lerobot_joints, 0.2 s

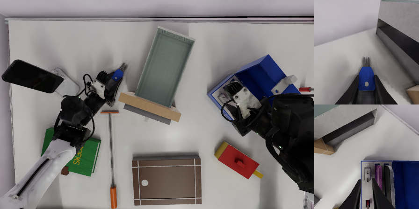R joints 18 126 104 -40 -11 -21, 501 -203 101, 37 33 -87, 66 -75 0, 25. L joints -17 143 86 32 16 7, 583 168 12, 73 -53 -43, -58 -81 0, 31. Camera 537 8 599, -8 2 -100, 0 -100 -2
{"right_j1.pos": 17.7, "right_j2.pos": 126.1, "right_j3.pos": 103.8, "right_j4.pos": -40.0, "right_j5.pos": -11.0, "right_j6.pos": -20.6, "right_grip.pos": 26, "left_j1.pos": -17.0, "left_j2.pos": 143.4, "left_j3.pos": 85.7, "left_j4.pos": 31.6, "left_j5.pos": 16.3, "left_j6.pos": 7.4, "left_grip.pos": 33}

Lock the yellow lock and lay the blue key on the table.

{"right_j1.pos": 17.7, "right_j2.pos": 126.1, "right_j3.pos": 103.8, "right_j4.pos": -40.0, "right_j5.pos": -11.0, "right_j6.pos": -20.6, "right_grip.pos": 25, "left_j1.pos": -17.0, "left_j2.pos": 143.4, "left_j3.pos": 85.5, "left_j4.pos": 31.6, "left_j5.pos": 16.9, "left_j6.pos": 8.4, "left_grip.pos": 21}
